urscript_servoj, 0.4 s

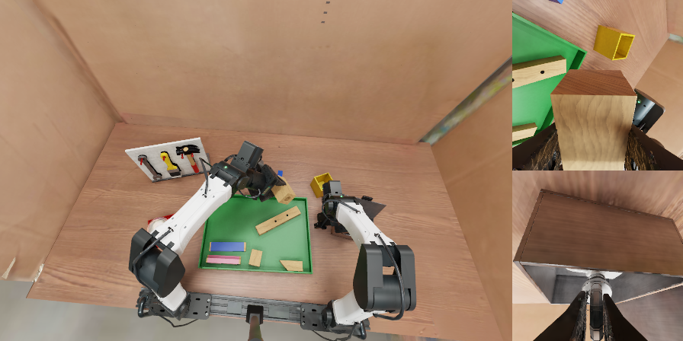R joints 3 103 62 -47 37 -92, 317 -334 61, 7 -60 -80, 100 8 2, 10. L joints -28 104 94 -44 33 -70, 369 -46 216, 16 -70 -69, 47 -56 68, 48. Camera 62 10 881, 48 3 -87, 8 -100 1
servoj([0.0512, 1.8032, 1.0828, -0.8129, 0.6509, -1.5985]) # right
rq_move(229) # right
servoj([-0.4931, 1.8148, 1.6347, -0.7668, 0.5685, -1.2277]) # left
rq_move(130) # left

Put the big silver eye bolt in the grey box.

servoj([0.0438, 1.7997, 1.0704, -0.8057, 0.6616, -1.6051]) # right
rq_move(188) # right
servoj([-0.4931, 1.8148, 1.6346, -0.7657, 0.5685, -1.2284]) # left
rq_move(244) # left
